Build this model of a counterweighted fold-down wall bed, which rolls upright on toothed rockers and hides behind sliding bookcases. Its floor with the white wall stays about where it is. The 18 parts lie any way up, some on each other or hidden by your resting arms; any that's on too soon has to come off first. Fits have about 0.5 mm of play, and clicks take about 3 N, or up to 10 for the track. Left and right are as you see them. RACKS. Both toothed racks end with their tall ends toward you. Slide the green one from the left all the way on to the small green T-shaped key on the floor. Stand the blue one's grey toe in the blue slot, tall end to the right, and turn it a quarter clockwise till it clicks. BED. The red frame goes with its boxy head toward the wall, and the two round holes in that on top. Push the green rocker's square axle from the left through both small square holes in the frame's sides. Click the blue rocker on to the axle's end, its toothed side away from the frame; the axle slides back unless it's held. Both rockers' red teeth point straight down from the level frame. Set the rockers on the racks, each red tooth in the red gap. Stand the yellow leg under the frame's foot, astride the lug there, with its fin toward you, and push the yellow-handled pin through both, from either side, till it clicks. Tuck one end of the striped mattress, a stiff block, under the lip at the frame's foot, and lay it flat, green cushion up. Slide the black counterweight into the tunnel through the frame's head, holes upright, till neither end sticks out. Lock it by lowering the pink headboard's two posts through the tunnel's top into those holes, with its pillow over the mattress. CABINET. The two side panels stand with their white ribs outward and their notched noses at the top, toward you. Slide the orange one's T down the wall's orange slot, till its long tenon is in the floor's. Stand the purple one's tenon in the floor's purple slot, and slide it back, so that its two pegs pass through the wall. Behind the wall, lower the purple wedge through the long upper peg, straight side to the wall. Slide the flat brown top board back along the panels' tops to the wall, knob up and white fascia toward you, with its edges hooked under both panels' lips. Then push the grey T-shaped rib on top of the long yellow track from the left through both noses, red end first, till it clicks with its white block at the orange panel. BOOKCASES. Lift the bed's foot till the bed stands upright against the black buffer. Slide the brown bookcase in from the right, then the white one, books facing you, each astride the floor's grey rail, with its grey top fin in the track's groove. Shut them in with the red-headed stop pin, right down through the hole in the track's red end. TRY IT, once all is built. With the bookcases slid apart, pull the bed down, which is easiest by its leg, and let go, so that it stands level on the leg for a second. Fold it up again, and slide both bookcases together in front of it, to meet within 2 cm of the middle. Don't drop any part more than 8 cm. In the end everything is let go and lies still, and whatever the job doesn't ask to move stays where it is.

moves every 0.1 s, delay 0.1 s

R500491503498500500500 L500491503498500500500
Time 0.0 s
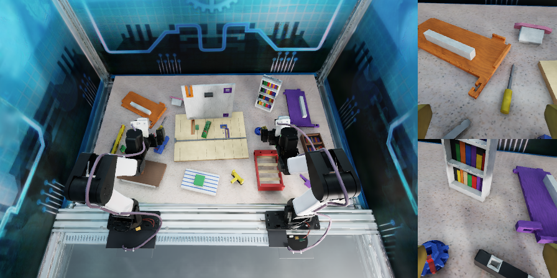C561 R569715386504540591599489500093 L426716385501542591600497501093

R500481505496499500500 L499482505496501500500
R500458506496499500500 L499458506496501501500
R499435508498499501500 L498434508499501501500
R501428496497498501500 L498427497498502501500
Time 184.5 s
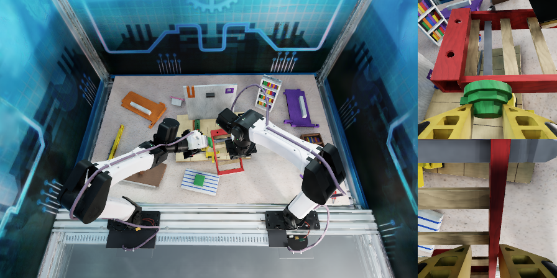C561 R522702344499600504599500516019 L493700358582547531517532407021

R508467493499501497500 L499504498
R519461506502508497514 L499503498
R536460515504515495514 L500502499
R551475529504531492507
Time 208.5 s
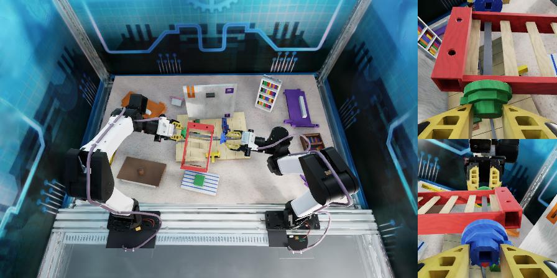C561 R509687355402499518517460590021 L469689363588547505485538409021

R499505501
R500504501
R500501500
hold
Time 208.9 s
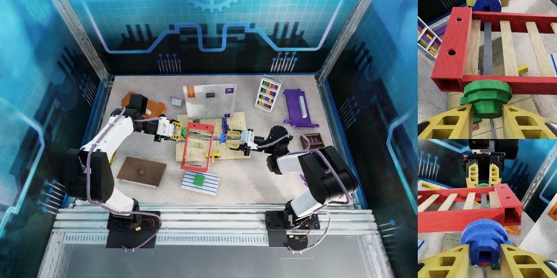C561 R509688355402500518517462591021 L469689363588547505485538409021

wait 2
R498499501
R497499501
R497500501
hold
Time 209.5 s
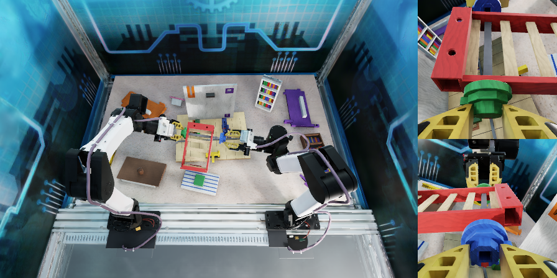C561 R508688355402500518517462591021 L469689363588547505485538409021

R499500501
R498499501
R497499500
R497500500
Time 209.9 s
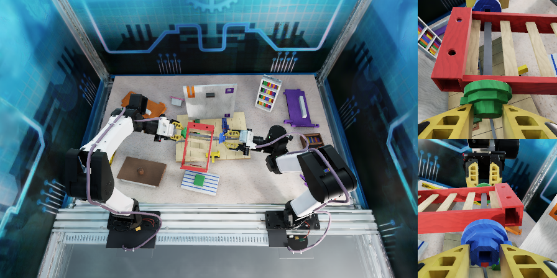C561 R508688356402500518517462591021 L469689363588547505485538409021

R498499500
R499498501
R498498502
R498499502
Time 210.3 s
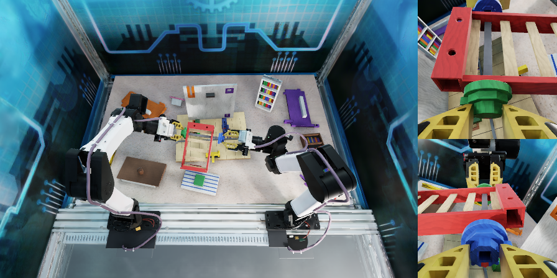C561 R507688356402500518517462591021 L469689363588547505485538409021

R498501502
R498502501
R497500500
R497498499
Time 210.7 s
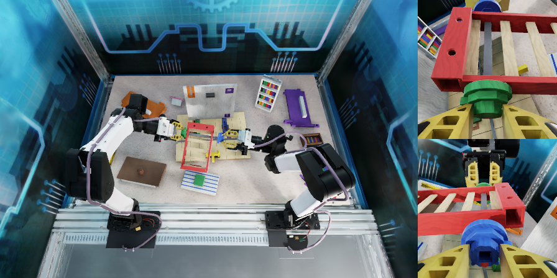C561 R507689356402501518517463591021 L469689364588547505485538409021

R498497500
R500497501
R501498501
R501498501
R501498501
R501498501
R501498501
R501498501
R501498501
hold
R500498500
R499498499
R499498499
R500498500
hold
R495498501
R490499502500500500490
R491499503
